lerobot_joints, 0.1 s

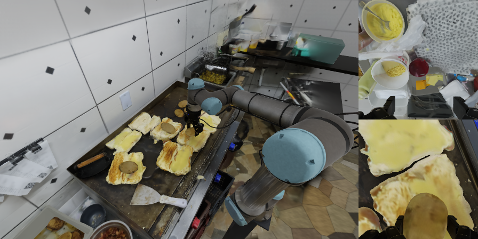R joints 60 -96 111 -105 -90 -98, 445 -614 220, 0 0 -100, -93 38 0, 68. L joints 73 -126 111 -104 -81 -16, 377 575 431, 51 0 -86, -3 100 -1, 87. Camera 147 8 904, 40 -64 -65, -85 -53 1
{"right_j1.pos": 60.1, "right_j2.pos": -95.8, "right_j3.pos": 110.5, "right_j4.pos": -104.8, "right_j5.pos": -90.0, "right_j6.pos": -98.0, "right_grip.pos": 78, "left_j1.pos": 72.7, "left_j2.pos": -126.3, "left_j3.pos": 110.8, "left_j4.pos": -103.6, "left_j5.pos": -81.3, "left_j6.pos": -16.4, "left_grip.pos": 99}

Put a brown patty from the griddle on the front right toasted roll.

{"right_j1.pos": 60.2, "right_j2.pos": -96.0, "right_j3.pos": 112.9, "right_j4.pos": -106.9, "right_j5.pos": -90.0, "right_j6.pos": -98.0, "right_grip.pos": 78, "left_j1.pos": 72.7, "left_j2.pos": -126.3, "left_j3.pos": 110.8, "left_j4.pos": -103.6, "left_j5.pos": -81.3, "left_j6.pos": -16.4, "left_grip.pos": 99}
